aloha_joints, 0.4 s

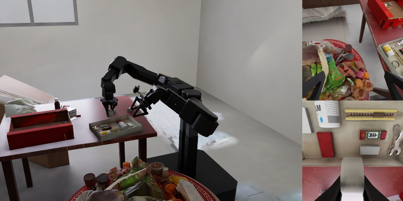R joints -113 24 116 -84 -98 46 71, 564 -94 117, 2 -2 -100, 98 19 2, 30. L joints 94 -72 -66 132 85 50 -69, 511 291 256, 78 -14 -61, -17 -98 0, 99. Torso joints 204. Base. Camera 902 1556 803, -34 -88 -34, -93 36 0
[1.640, -1.250, -1.144, 2.311, 1.491, 0.876, -1.211, 0.99, -1.975, 0.414, 2.030, -1.471, -1.706, 0.803, 1.237, 0.30, 0.204, 0.000, 0.000, 0.000]

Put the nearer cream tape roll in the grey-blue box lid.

[1.640, -1.250, -1.144, 2.311, 1.491, 0.876, -1.211, 0.99, -1.926, 0.397, 2.028, -1.504, -1.659, 0.730, 1.196, 0.00, 0.204, 0.000, 0.000, 0.000]
